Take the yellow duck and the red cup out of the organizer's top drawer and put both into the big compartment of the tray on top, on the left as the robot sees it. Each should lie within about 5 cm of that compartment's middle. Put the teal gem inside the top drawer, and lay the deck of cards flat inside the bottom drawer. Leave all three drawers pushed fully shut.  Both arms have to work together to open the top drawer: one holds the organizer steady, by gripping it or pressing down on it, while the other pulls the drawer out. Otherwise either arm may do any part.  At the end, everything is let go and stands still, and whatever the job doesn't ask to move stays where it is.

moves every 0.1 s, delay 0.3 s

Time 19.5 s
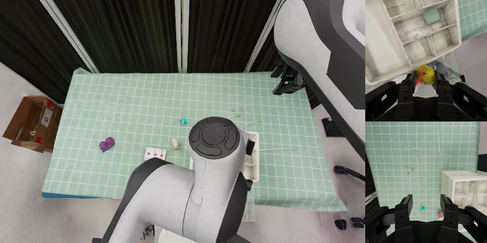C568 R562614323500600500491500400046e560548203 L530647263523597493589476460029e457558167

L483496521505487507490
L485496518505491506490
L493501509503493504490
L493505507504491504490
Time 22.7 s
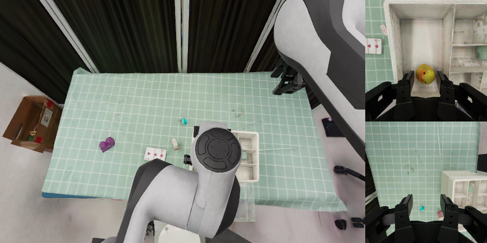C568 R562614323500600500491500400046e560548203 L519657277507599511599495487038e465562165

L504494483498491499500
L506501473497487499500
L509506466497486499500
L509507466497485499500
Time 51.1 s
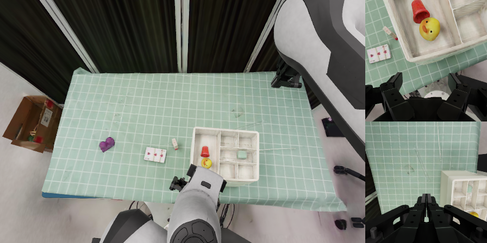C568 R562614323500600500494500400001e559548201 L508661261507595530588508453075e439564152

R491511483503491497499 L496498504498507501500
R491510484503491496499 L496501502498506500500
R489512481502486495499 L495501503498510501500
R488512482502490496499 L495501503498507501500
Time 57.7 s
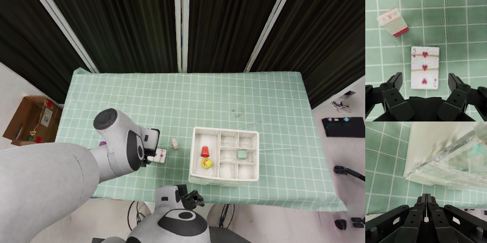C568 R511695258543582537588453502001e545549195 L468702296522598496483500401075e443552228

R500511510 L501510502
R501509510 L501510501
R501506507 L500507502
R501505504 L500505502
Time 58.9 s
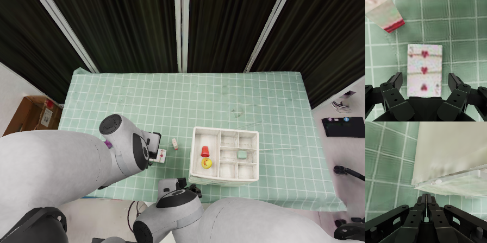C568 R511707263543582537588453502001e544555220 L468711296521598497483500401075e444556237

R501495500
R500496500e501497494
hold
hold
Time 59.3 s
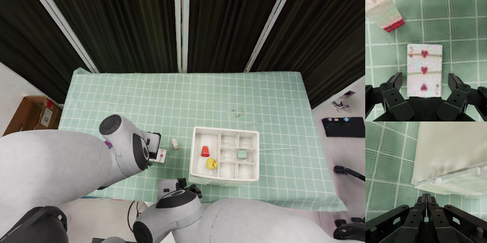C568 R510706263543582537588453502001e544555220 L468711296521598497483500401075e444556237

hold
hold
hold
R502499502
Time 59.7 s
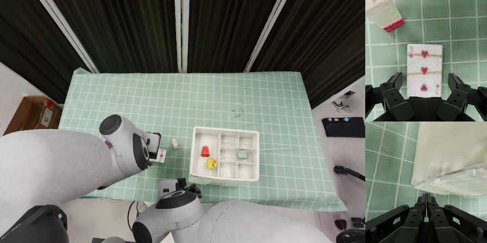C568 R510706263543582538588453502001e544555219 L468711296522598497483500401075e444556237

R502498503 L500501501
R502500503
R500502502 L501501501
R500504502 L501501500
R500504501 L501501501
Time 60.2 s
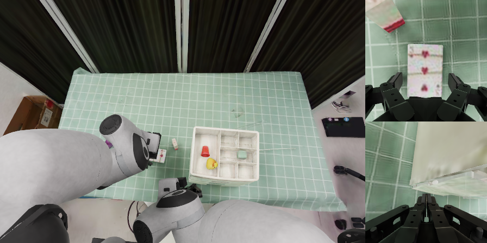C568 R511706263543582537588453502001e544555219 L468711296522598497483500401075e444556238

R500502501
hold
hold
hold
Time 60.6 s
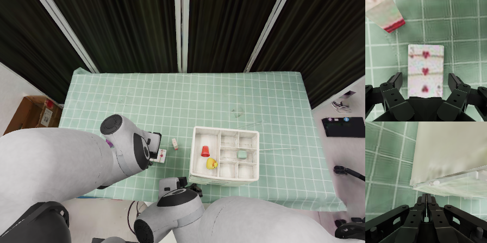C568 R511707264543582537588453502001e544555221 L469712297522598497483500401075e444556238

L499500499500500500460
L499499498500500500460
L499499498500500500460
L499499499500500500460
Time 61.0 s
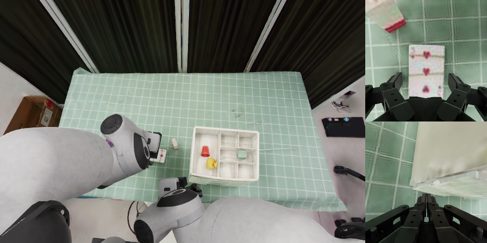C568 R511707264543582537588453502001e544555221 L469712297522598497483500401072e444556238

L499499499500500500460
L500499499500500500460
L500499499500500500460
hold
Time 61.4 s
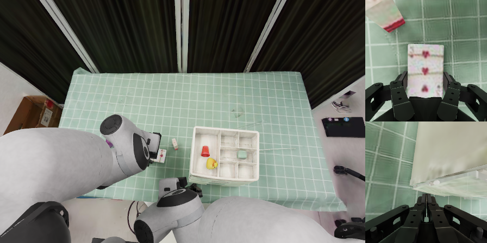C568 R511707264543582537588453502001e544555221 L468712296522598497484500401055e444556238

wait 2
R499500501
hold
R499500492499500500499
R498500483498501500499
R497500471496502500499
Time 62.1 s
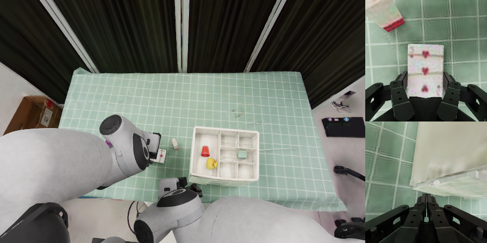C568 R511707264543582537588453502001e544555220 L468711296522598497484500401055e444556238

R497499466496502500499
R497499466495502501499
R497499467495501501499
R498499468496502501499
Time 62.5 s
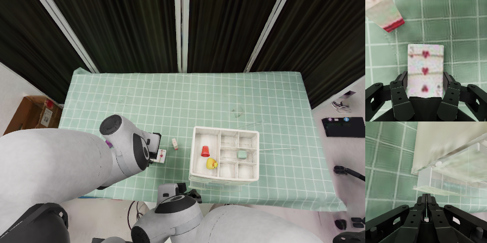C568 R510707255544583533588452501001e543554217 L468711296522598497484500401055e444556238

R498500468496502500499
R498500472497501500499
R499498479498501500499
R500497490
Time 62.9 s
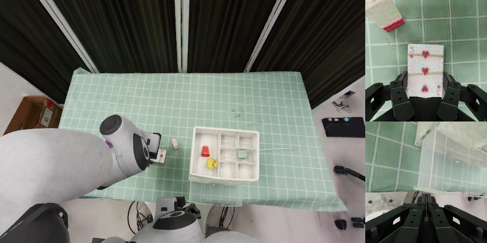C568 R509707241544586527589454502001e542552211 L468711296522598497484500401055e444556238

R501498497
R500495499
R500491497
R501484496498501503499 L500488500
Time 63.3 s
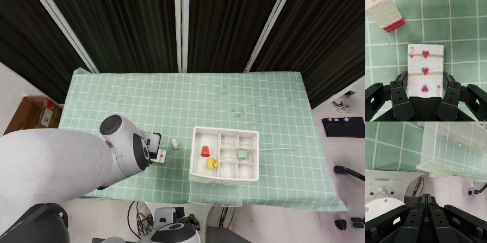C568 R508706236544586525589454502001e541551206 L468711296522598497484500401055e444556238

R504482495496502506499 L500476500
R506480497495502508499 L499464500
R505479495495502508499 L498462499
R505472498493504509499 L498463499
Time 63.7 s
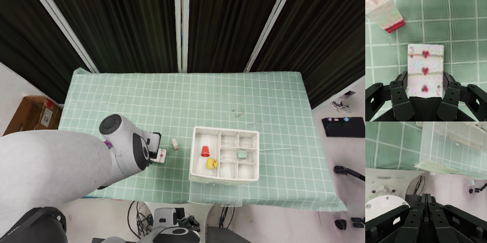C568 R508701235541589521591458502001e544550193 L469707296522598497484501401055e443554233

R508465503493505510499 L499462499
R507460514494503510499 L501468496499496501490
R504460521497501508499 L502474494499491502490
R504460530497502507499 L506476487499486503490
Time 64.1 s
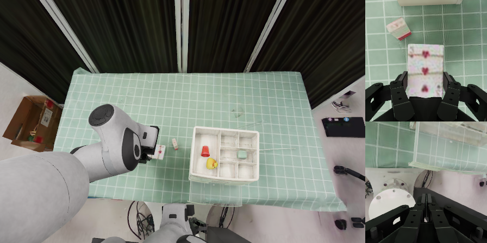C568 R510690235529595511596470499001e553550170 L469690296522597497484501401055e441549217

R505458534496502507499 L510471483499483503490
R513457534496502508499 L513467476500483503490
R520459531497501508499 L515468474500483503490
R532462522497501509499 L516471473500482503490
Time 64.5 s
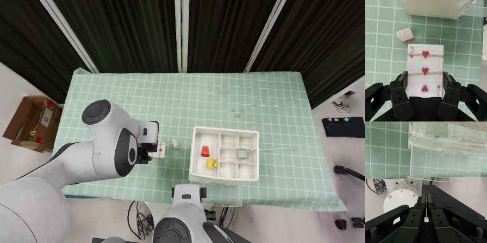C568 R512673246518598507598482498001e565553159 L472679292520598500504499400055e439548200

R539464515496502509499 L518470474500482502490
R538473509497502508499 L515474478500485502490
R532482507498501506499 L511479482500488502490
R529488506498501506499 L509483485500488501490
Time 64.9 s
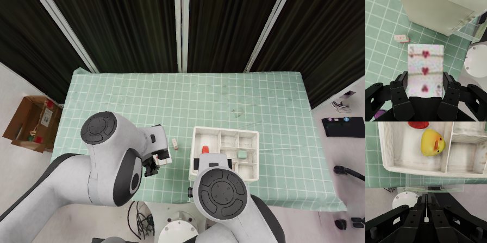C568 R524657257505600501600495495001e570556154 L478665281516599505530499405055e439551177

R520491504498500504499 L506489490500493500490
R522491505499500504499 L508489488500493501490
R526494505498501504499 L511488487500489501490
R536493508498501506499 L515483483500489501490
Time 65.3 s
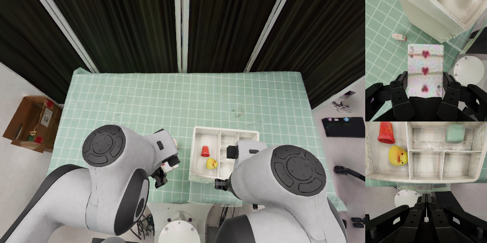C568 R537651260496600498600504493001e573559149 L482657274514599507545500411055e438557162

R524494505498500504499 L510488488500493500490
R519494505498500504499 L510494489500492500490
R524495507498501504499 L515496488500489501490
R536494511498502506499 L520493482501489502490
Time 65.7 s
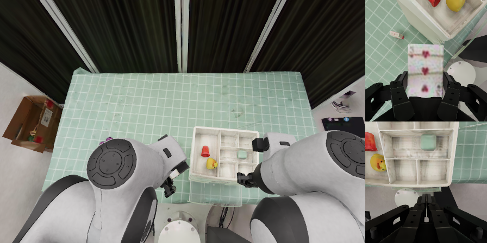C568 R549648262489599496599510491001e573559149 L487652267513599509557500418055e437563154

R524495507498500504499 L514494487501493501490
R519496506498500504499 L512499489501493500490
R524495508498501504499 L515502488500490500490e505511488
R535494509498501506499 L521500482501489501490e505515484
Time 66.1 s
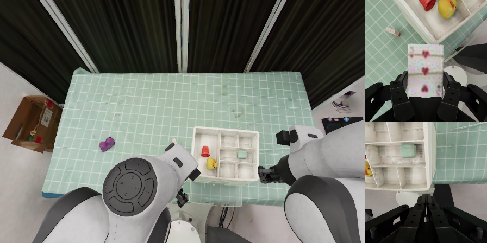C568 R559647264483598494598516489001e573558151 L493650262510599511567501426055e436567149

R524495506498500504499 L514499488501492501490
R519495506498500504499 L513501490501492500490
R523495508498500505499 L516504489501490499490
R534493511497501507499 L522505484502489500490
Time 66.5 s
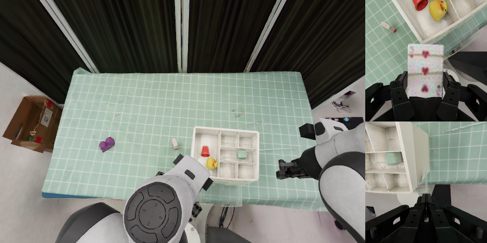C568 R571645267476597491596523486001e574555157 L500650255508599514577502437055e436572143

R523495507498501504499 L515502489501493500490
R504496503 L517507491500491500490
R494498499 L523512491501486499490
R497499499 L525513490502489501490e515506496
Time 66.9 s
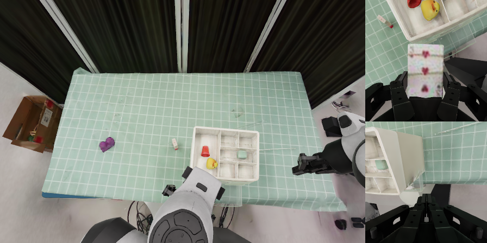C568 R583643270470595488594528483001e575553163 L506651249507598516585502448055e437575140

L523515495502489500490
L522518502501486499490
R498499500 L521518502501489500490
R498499500 L518516502501491500490
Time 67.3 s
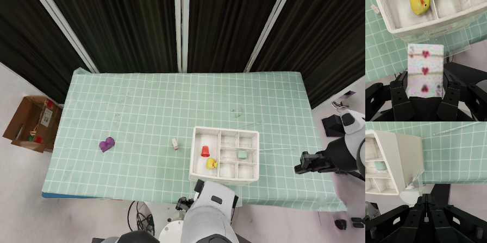C568 R582643270470595488595528484001e575552165 L515656245505598518593501465055e441576139

R498499500 L513513505502490499490
L511515505502492499490
L509511504501494500490
L506508504500496500490
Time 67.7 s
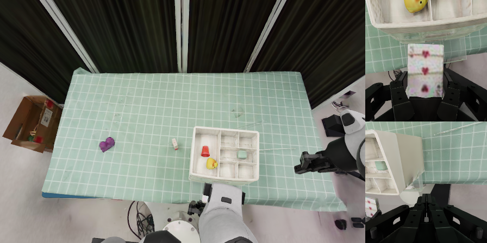C568 R582643270470595488595528484001e575552164 L522663246503598521598501481055e448576140

L504508503
L504508502500498499490
L503508502
L502508503501499500490
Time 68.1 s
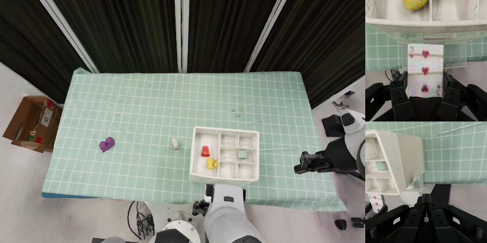C568 R581643270470595488595528484001e575552164 L524667247502598522599501487055e453576141

L502508503501498500490e508502501
L503506502
L503502501
L502500501
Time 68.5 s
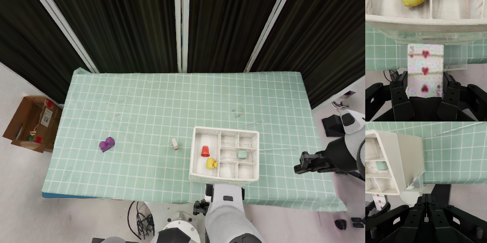C568 R581643270470595488595528484001e575552164 L525671248502597522599500490055e454576142

hold
hold
hold
R494509495500502503499
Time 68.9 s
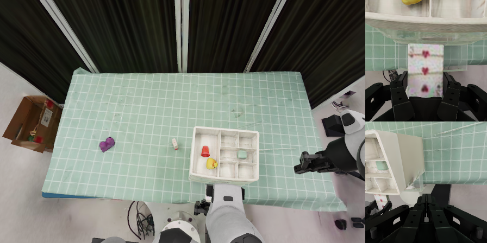C568 R581643270470595488595528484001e575553163 L525671248502597522600500490055e455577142

R487518490501505506499
R482526486501507508499
R481526486501508508499
R481526486500508508499
R482526486500508507499
R482526486500508508499
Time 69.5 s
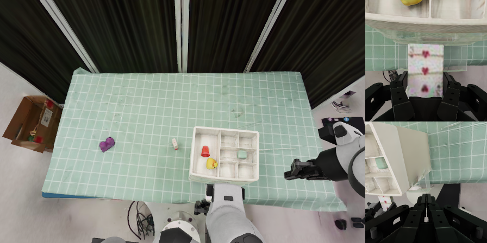C568 R574652265459591492589538476001e575554160 L525671248502597523600500490055e456577142

R481525487501507508499
R488517492501504505499
R488517491500504505499
R485519489499506507499
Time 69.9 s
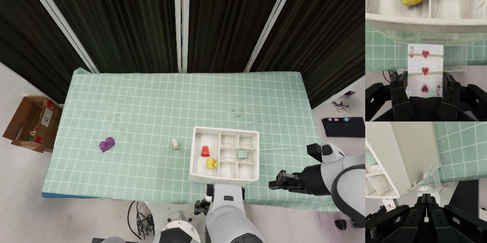C568 R567663260448585498581548466001e576556156 L525671248502597523600500490055e456577142

R480527484499507509499
R487518490500504505499
R487514495500503504499
R482517495499504505499
